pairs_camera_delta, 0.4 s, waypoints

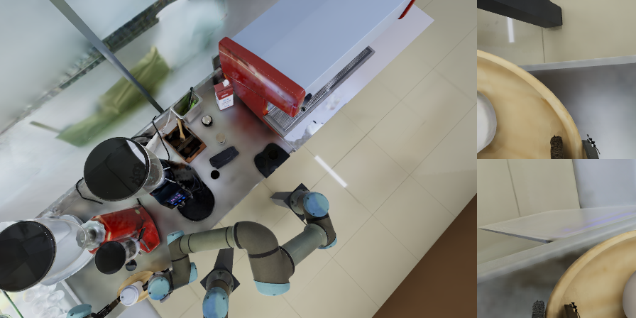R -432 618 984, -41 38 83, -76 35 -54, 16. L -616 722 964, 31 -8 95, -72 62 30, 16. Camera 1177, 0 -18 -98

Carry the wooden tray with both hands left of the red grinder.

R: position x=-69 y=+40 z=+28 rotation rx=+0.0 ry=+1.0 rz=+5.6 grip=-16 | L: position x=-79 y=+21 z=+32 rotation rx=+0.0 ry=+1.3 rz=+5.9 grip=-16
